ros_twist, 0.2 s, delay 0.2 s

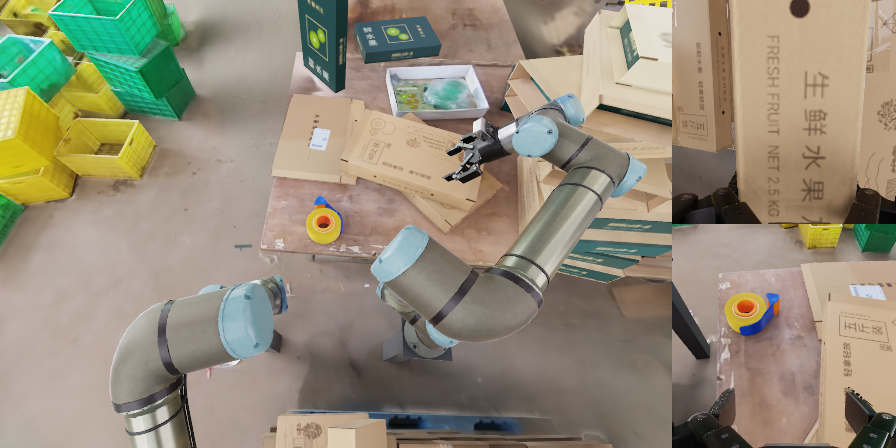R 419 -320 662, 13 58 -81, 99 -16 5, 88. L -499 -86 431, 10 -40 -91, -6 91 -41, 73. Camera -170 -31 1363, 47 3 -88, 7 -100 0

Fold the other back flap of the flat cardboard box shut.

right_twist: {linear: {x: 0.000, y: 0.000, z: 0.000}, angular: {x: 0.00, y: 0.00, z: 0.00}}
right_gripper: {position: 0.088}
left_twist: {linear: {x: -0.005, y: 0.054, z: -0.018}, angular: {x: -0.12, y: 0.02, z: 0.00}}
left_gripper: {position: 0.034}
